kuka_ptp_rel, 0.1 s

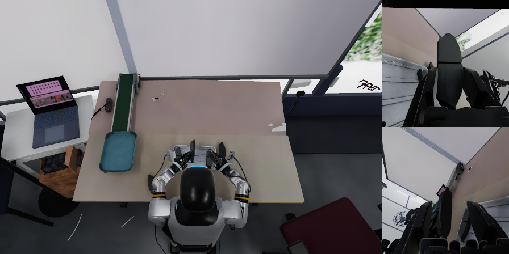R joints -5 -19 -17 -15 86 46 9, 310 -76 144, 76 64 12, 40 -32 -86, 48. L joints -9 3 6 -18 -64 46 -9, 313 24 124, 75 -66 0, -37 -43 83, 34. Camera -193 7 1189, 53 1 -85, 2 -100 -1

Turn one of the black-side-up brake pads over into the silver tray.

R: PTP_REL {A1 0.01, A2 -1.45, A3 -0.29, A4 -1.46, A5 -0.01, A6 0.94, A7 -3.47}
R: GRIP(47.6)
L: PTP_REL {A1 -0.70, A2 0.45, A3 -0.41, A4 -1.76, A5 0.50, A6 1.85, A7 4.14}
L: GRIP(21.4)
